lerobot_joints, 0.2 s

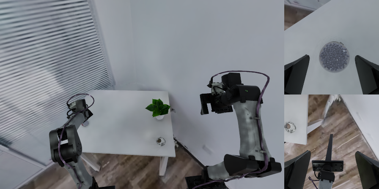R joints -12 84 111 -88 -6 -9, 268 -352 312, 49 1 -87, -2 -100 -2, 87. L joints 11 112 79 -17 -28 -27, 463 464 77, 47 56 -68, 75 -66 -1, 87. Camera -100 33 867, 70 -4 -71, -9 -100 -3
{"right_j1.pos": -11.8, "right_j2.pos": 84.4, "right_j3.pos": 111.3, "right_j4.pos": -88.2, "right_j5.pos": -6.4, "right_j6.pos": -8.8, "right_grip.pos": 100, "left_j1.pos": 11.0, "left_j2.pos": 112.3, "left_j3.pos": 79.1, "left_j4.pos": -16.8, "left_j5.pos": -27.5, "left_j6.pos": -27.5, "left_grip.pos": 100}

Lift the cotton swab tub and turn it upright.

{"right_j1.pos": -11.8, "right_j2.pos": 84.4, "right_j3.pos": 111.3, "right_j4.pos": -88.2, "right_j5.pos": -6.4, "right_j6.pos": -8.8, "right_grip.pos": 100, "left_j1.pos": 11.5, "left_j2.pos": 113.5, "left_j3.pos": 79.2, "left_j4.pos": -14.8, "left_j5.pos": -25.5, "left_j6.pos": -25.7, "left_grip.pos": 100}
